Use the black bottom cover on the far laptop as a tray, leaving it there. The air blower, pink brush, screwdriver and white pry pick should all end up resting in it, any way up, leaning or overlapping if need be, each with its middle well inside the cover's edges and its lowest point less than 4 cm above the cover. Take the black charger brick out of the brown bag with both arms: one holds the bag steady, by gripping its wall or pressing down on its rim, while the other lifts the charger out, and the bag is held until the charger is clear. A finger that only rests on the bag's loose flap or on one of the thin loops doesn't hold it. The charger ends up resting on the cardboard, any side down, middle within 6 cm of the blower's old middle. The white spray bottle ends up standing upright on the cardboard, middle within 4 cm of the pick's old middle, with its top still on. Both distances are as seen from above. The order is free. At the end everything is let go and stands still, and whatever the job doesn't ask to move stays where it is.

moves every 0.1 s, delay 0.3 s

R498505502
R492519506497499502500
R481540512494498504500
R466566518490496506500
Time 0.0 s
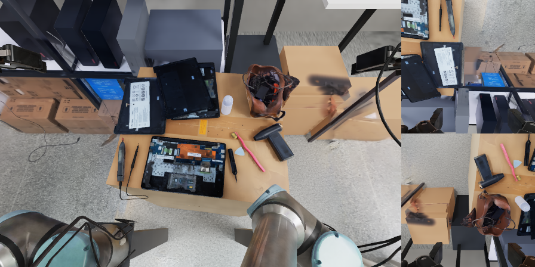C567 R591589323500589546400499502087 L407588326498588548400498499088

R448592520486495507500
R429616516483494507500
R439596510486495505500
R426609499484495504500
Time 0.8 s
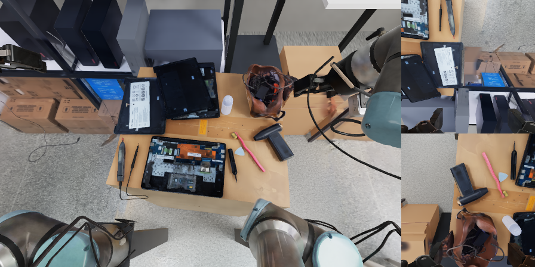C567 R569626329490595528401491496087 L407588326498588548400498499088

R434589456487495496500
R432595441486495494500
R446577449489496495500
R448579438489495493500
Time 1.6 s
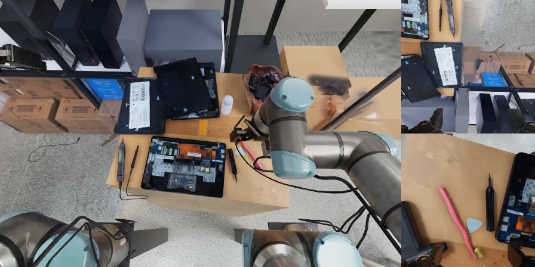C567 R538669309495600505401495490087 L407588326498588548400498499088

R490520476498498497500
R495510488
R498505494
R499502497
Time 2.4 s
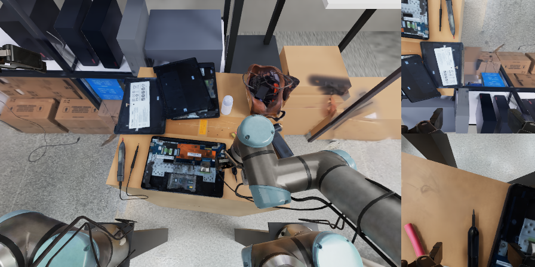C567 R531682295500600500401500486087 L407588326498588548400498499088

hold
R501502500500501500460
R501504498500500500460
R501507498500500500460
R501508497
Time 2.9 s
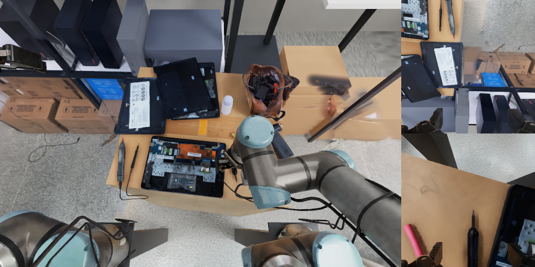C567 R531682295500600500401500486087 L407588326498588548400498499088

R501509498500500500460
R500510499500500500471
R500510499500500500484
R500510500500500500484
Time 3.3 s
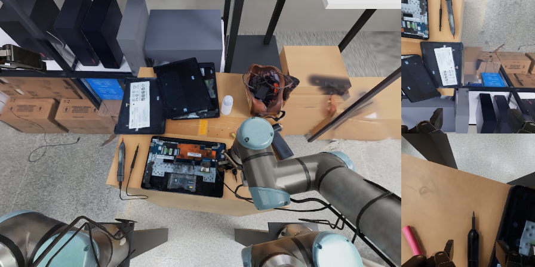C567 R531684294500600500401500486047 L407588326498588548400498499088

R500511500500500500492
R500512500
R500511500
R500509500
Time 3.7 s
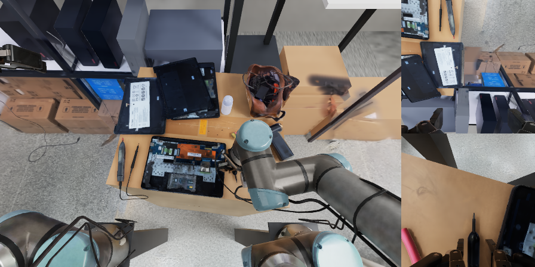C567 R531686294500600500401500486031 L407588326498588548400498499088

R500506500500500500469
R500503500500500500469
R500501500500500500469
hold
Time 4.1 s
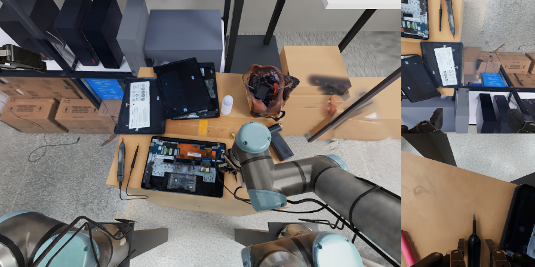C567 R531689294500600500401500486031 L407588326498588548400498499088

R500500500500500500481
R500499500500500500482
R500497500500500500482
R500495500
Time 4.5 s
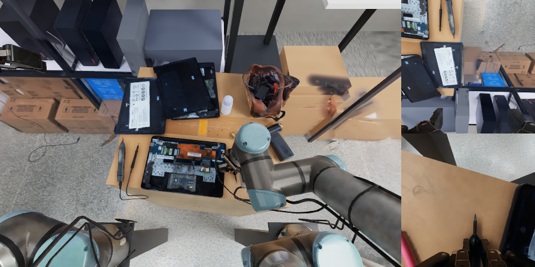C567 R531689294500600500401500486018 L407588326498588548400498499088

R500490500
R500484501
R500480501
R500477501
R500476501
R500475501
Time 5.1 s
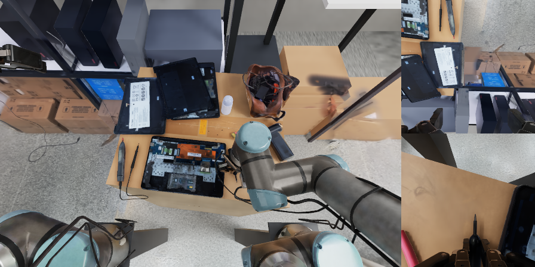C567 R531687294500600500401500486018 L407588326498588548400498499088

R500475500
R500475500
R500475500
R500474501
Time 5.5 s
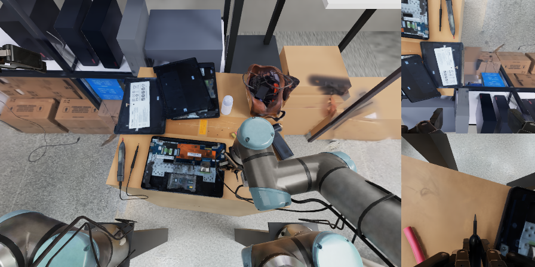C567 R531681294500600500401500486018 L407588326498588548400498499088

R500480501
R500486501
R500492501
R500495501
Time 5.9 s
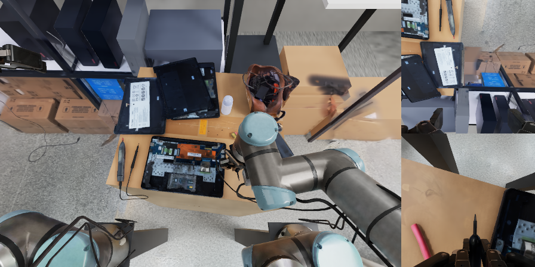C567 R531676294500600500401500486018 L407588326498588548400498499088

R500497501
hold
hold
hold
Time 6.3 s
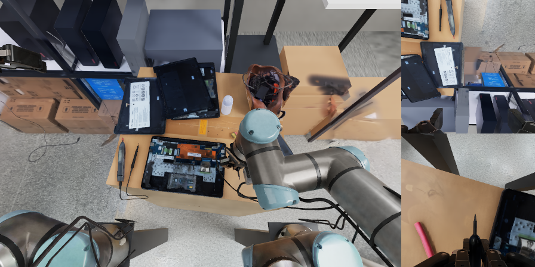C567 R531673294500600500401500486018 L407588326498588548400498499088

hold
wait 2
R500502499
R500502499
hold
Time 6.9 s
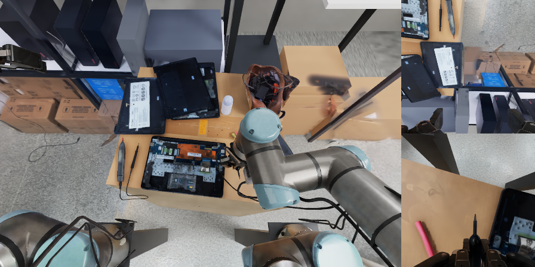C567 R531673295500600501401500486018 L407588326498588548400498499088

R499499502499501500490
R497495510499503500490
R494489522500507500490
R489482537500512500490
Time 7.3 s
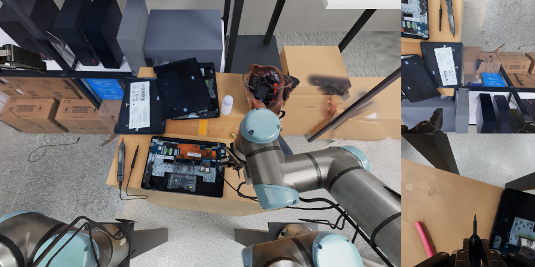C567 R531674294500600500401500486018 L407588326498588548400498499088

R483476552500517500490
R478472568500521500490
R472469582500526500490
R467469595500530500490
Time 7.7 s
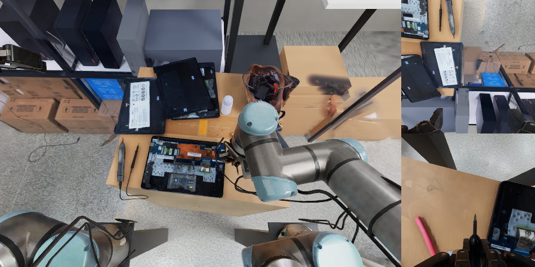C567 R529671300500600500400500493018 L407588326498588548400498499088

R461471605500533500490
R456476613500536500490
R451482619500538500490
R461488592500529500490
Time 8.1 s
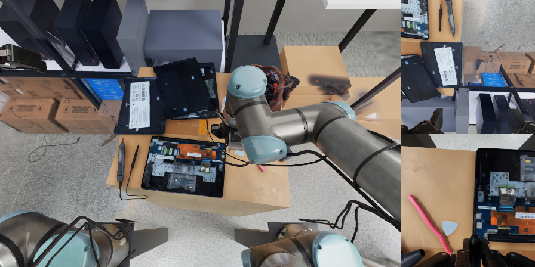C567 R523664321500600500401500515018 L407588326498588548400498499088

R458494593500530501490
R455501595500532501490
R449507602500535500490
R444514606500538500490
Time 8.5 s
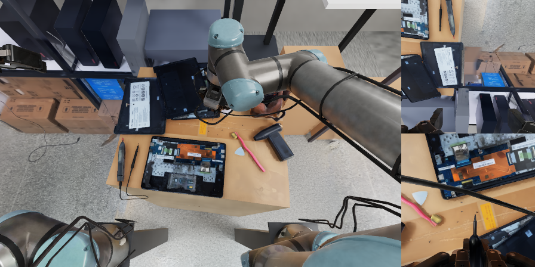C567 R513660346500600500409501542018 L407588326498588548400498499088

R441521605500539500490
R441528599500539500490
R443533590500537500490
R446537580500535500490
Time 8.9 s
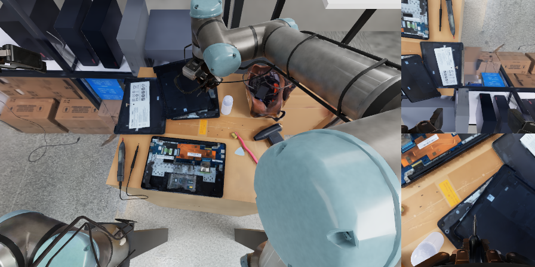C567 R501661371500600500426500567018 L407588326498588548400498499088

R450538569500532500490
R456537558500528500490
R462533547500524500490
R470528536500519500490
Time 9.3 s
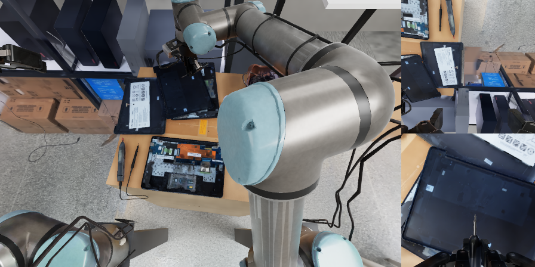C567 R487669393500600500449500586018 L407588326498588548400498499088

R478521525500514500490
R486513516500509500490
R491507509500505500490
R495503504
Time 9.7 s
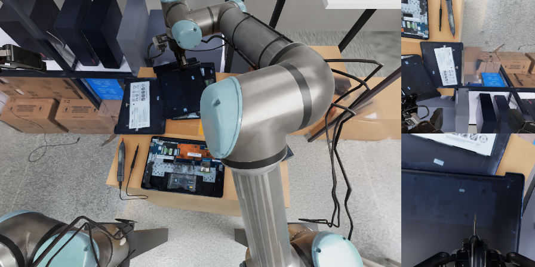C567 R479677404500600500467500594018 L407588326498588548400498499088

R497501502
hold
hold
hold
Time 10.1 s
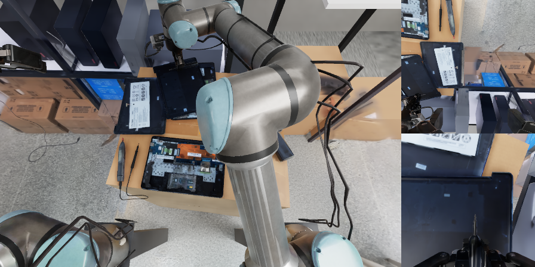C567 R477679406500600500471500596018 L407588326498588548400498499088

hold
hold
R500503499
R500507499
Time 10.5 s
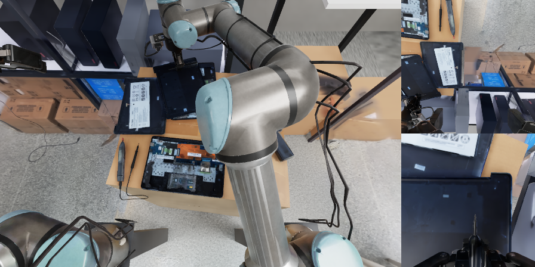C567 R477679406500600500471500596018 L407588326498588548400498499088

R500510500
R500513500
R500513500
R500513500
R501512500
R501510500
R501507500500500500516
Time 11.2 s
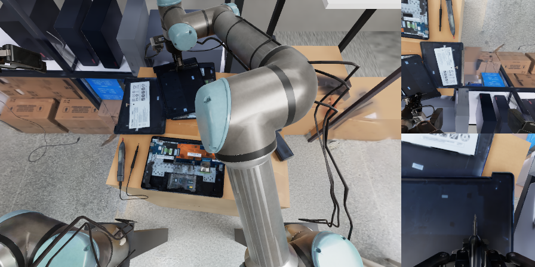C567 R476682406500600500471500596018 L407588326498588548400498499088

R501505500500500500516
R501503500500500500516
R501502500500500500516
R500499500500500500513
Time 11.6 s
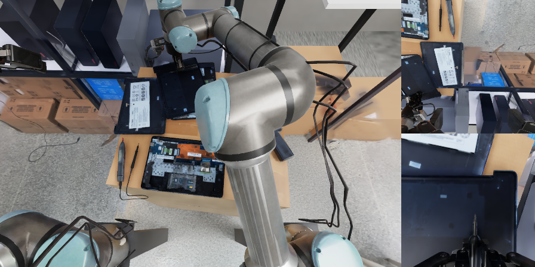C567 R476684406500600500471500596018 L407588326498588548400498499088

R500496500
R500491500
R500486500
R500481500
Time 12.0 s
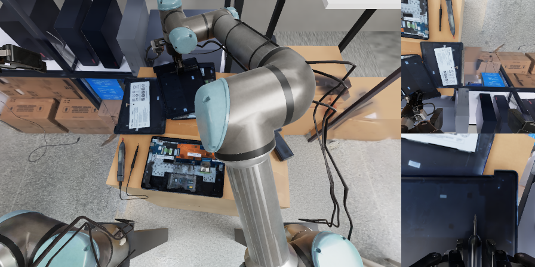C567 R477684406500600500471500596034 L407588326498588548400498499088

R500476501
R500479501
R500484501
R500489501
R500492501
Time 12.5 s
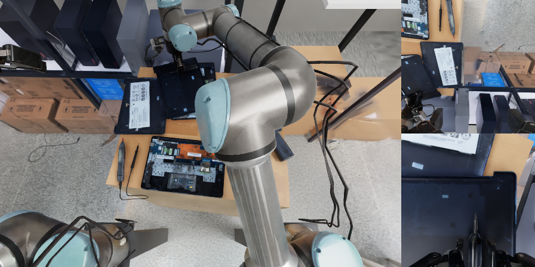C567 R477681406500600499471501596034 L407588326498588548400498499088

R500493501
R500494501
R500496500
R500498500
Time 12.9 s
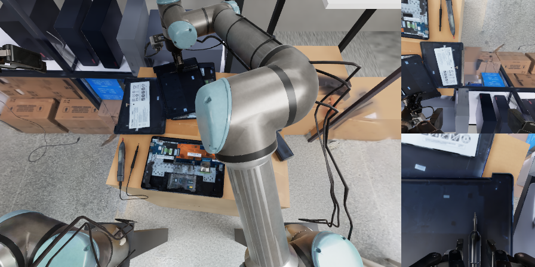C567 R477679406500600499471501596034 L407588326498588548400498499088

hold
hold
hold
hold
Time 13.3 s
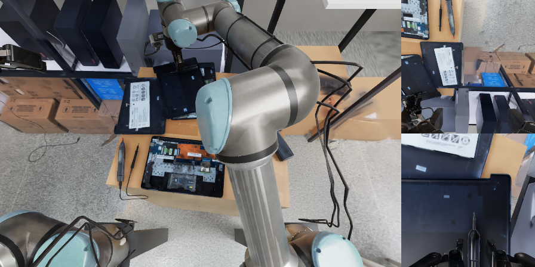C567 R477678406500600500471500596034 L407588326498588548400498499088

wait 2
R501501500
R504499499500498500500
R509496497500495500500
R516491494500492500500
R522486491500489500500
R529483487500485500500
R536480483500482500500
R542478479500479500500
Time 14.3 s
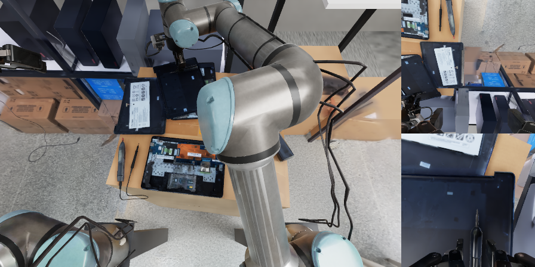C567 R479677405500600500467500594034 L407588326498588548400498499088

R547476474500476500500
R551475469500474500500
R555475464500471500500
R558475458501469500500
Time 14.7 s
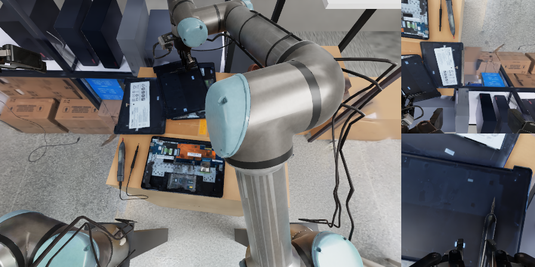C567 R488673400500600499453501588034 L407588326498588548400498499088

R560477453501468500500
R562478447501466500500
R562481442500465500500
R562484437500464500500
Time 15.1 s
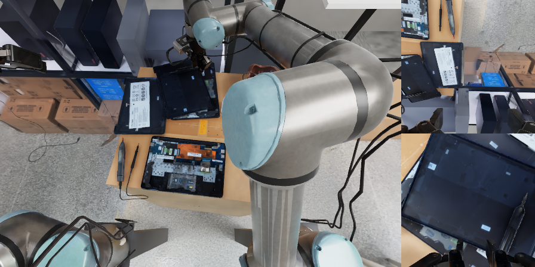C567 R501667392500600500433500574034 L407588326498588548400498499088

R561487432500463500500
R559490428500462500500
R556494424500462500500
R553498422500462500500
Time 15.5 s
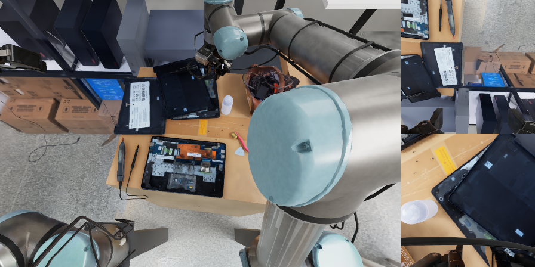C567 R516662377500600500414500551034 L407588326498588548400498499088

R550502420500462500500
R546506419500463500500
R542510419500464500500
R538513421500465500500
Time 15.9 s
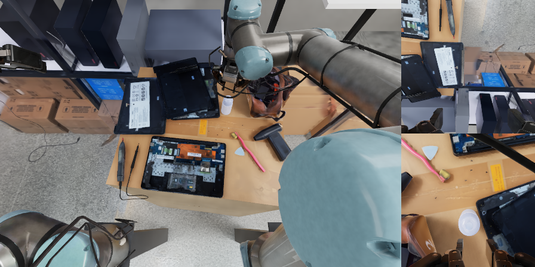C567 R530661359500600500402500521034 L407588326498588548400498499088

R534515423500467500500
R529517426500468500500
R525519430500470500500
R521520434500472500500
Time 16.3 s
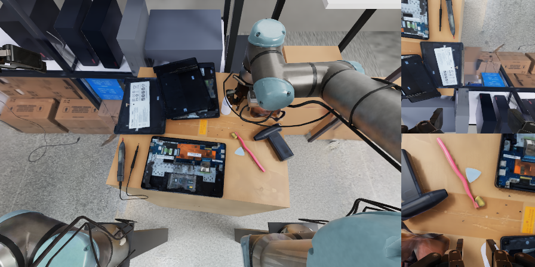C567 R540663340500600500400500491034 L407588326498588548400498499088

R518520440500474500500
R515519446500477500500
R512518453500480500500
R510516461500484500500
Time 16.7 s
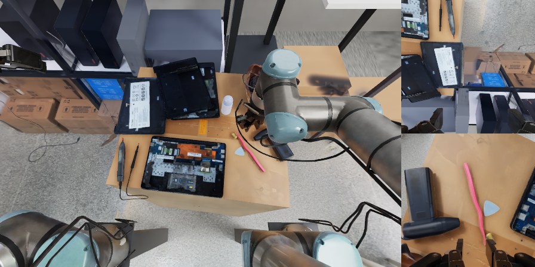C567 R546668323500600500406500467034 L407588326498588548400498499088

R507513469500487500500
R505510478500491500500
R503506486500494500500
R502503492500497500500
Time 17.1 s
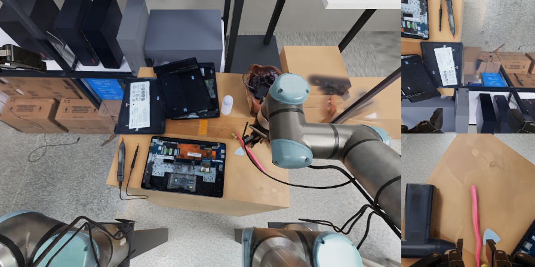C567 R549672312500600500412500452034 L407588326498588548400498499088

R501501496
hold
hold
hold
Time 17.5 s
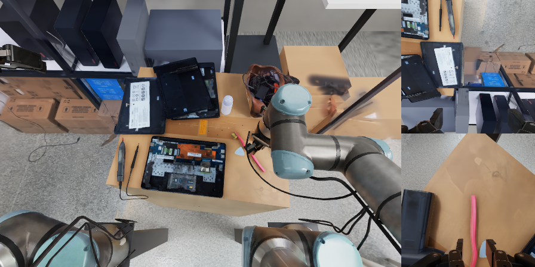C567 R549674309500600500415500448034 L407588326498588548400498499088

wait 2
R500506500
R499511500
R499517500
R499520500
R499522499
R499523499
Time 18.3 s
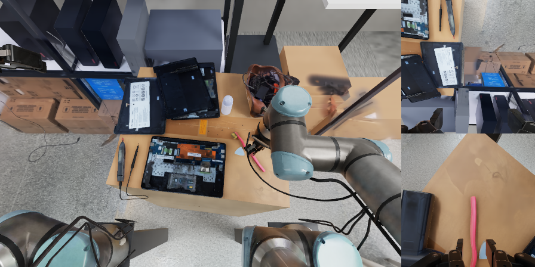C567 R549675309500600500415500448034 L407588326498588548400498499088

R499523499
R499523500
R499523500
R500523500
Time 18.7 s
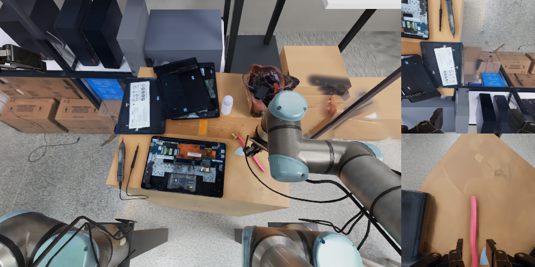C567 R549680308500600500415500448034 L407588326498588548400498499088

R500521500
R500519500
R500515500
R500511500
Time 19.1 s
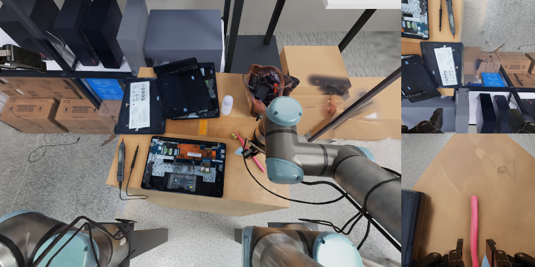C567 R549686308500600500415500448034 L407588326498588548400498499088

R500507500500500500466
R500504500500500500466
R500502500500500500466
hold
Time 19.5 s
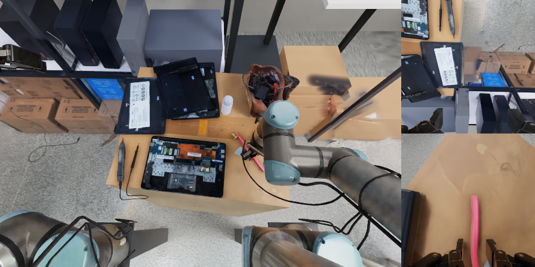C567 R549689308500600500415500448034 L407588326498588548400498499088

R500500500500500500478
R500500500500500500491
R500498500500500500491
R500496500500500500491
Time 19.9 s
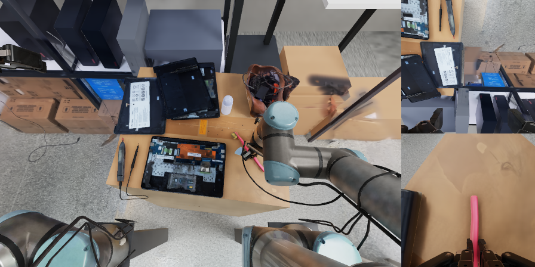C567 R549689308500600500415500448009 L407588326498588548400498499088

R500490500
R500484500
R500479501
R500477501
R497476499
R494477497
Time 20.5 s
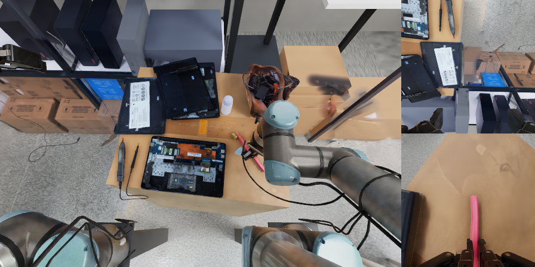C567 R549687308500600500415500448009 L407588326498588548400498499088

R490479495
R487480493
R485481492
R484482492
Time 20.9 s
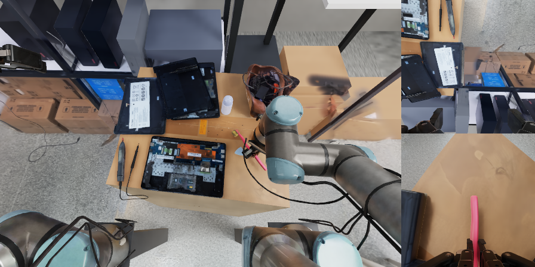C567 R548682308500600500415500448009 L407588326498588548400498499088

R488486494
R491491496
R495494498
R497497499
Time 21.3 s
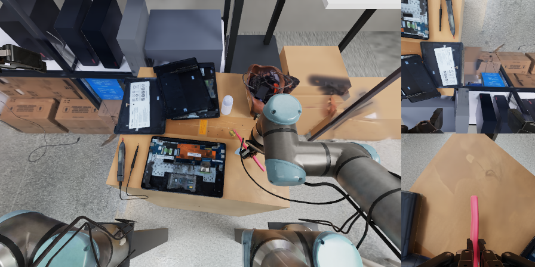C567 R545678306500600500415500448009 L407588326498588548400498499088

R499498500
R499498500
hold
hold
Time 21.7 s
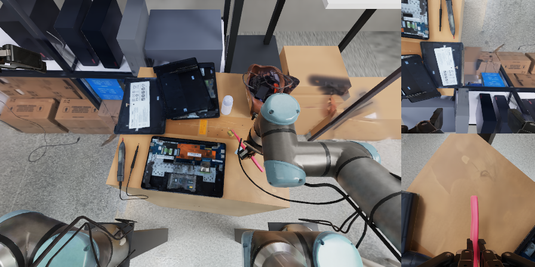C567 R544677305500600500415500448009 L407588326498588548400498499088

R498498504
R494494515
R487489531500502500491
R477484550500504500491
R464480569500506500491
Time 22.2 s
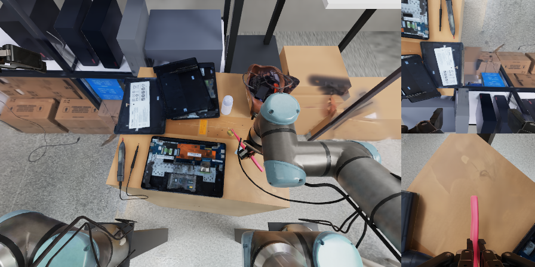C567 R543676306500600500415500448009 L407588326498588548400498499088

R449479586500508500491
R434482598500509500491
R419488606500510500491
R433494582500508500491
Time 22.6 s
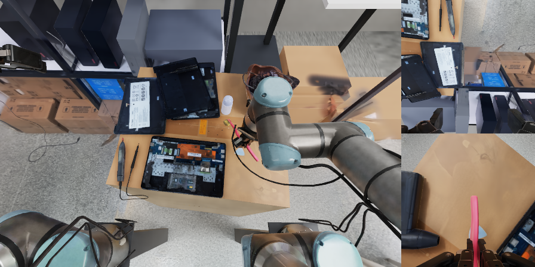C567 R537672319500600500413500451009 L407588326498588548400498499088

R422501581500509500491
R413509578499509500491
R399516579499509500491
R418516561499507500491
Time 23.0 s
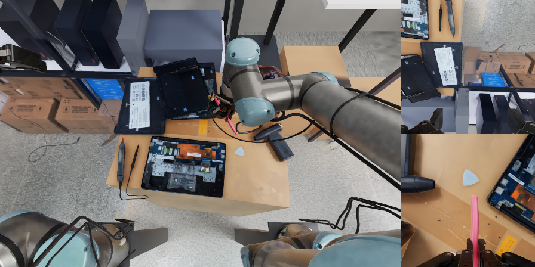C567 R520668342500600501409500458009 L407588326498588548400498499088

R414522555500507500491
R414526547500507500491
R414529541500507500491
R421528533500506500491
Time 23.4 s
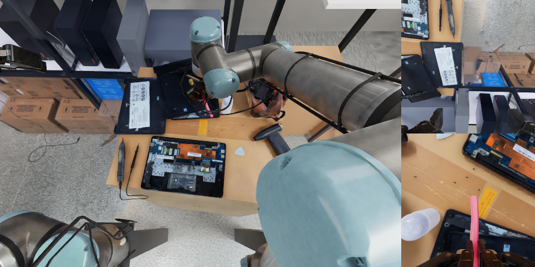C567 R499671359500600500407500464009 L407588326498588548400498499088

R438524523499505500491
R459518514499503500491
R476512508
R488508504
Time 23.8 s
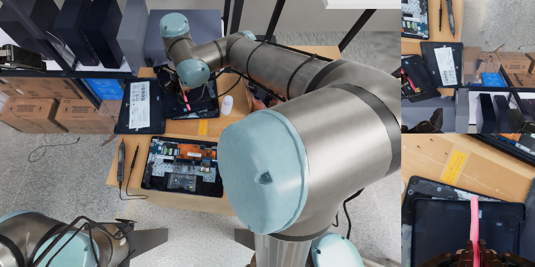C567 R479676369500600500405500469009 L407588326498588548400498499088

R495505502
R498504501
R499504500
R500503500
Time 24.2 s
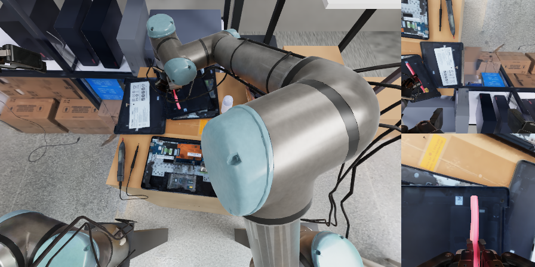C567 R474678371500600500404500471009 L407588326498588548400498499088

R500502500
hold
hold
hold
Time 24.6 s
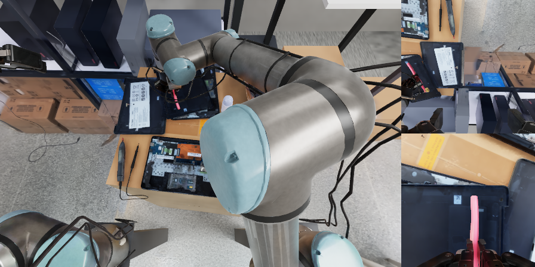C567 R473679371500600500404500471009 L407588326498588548400498499088

hold
R501503500
R501506500
R501509500
R501512500
R501513500
R500513500
R500512500
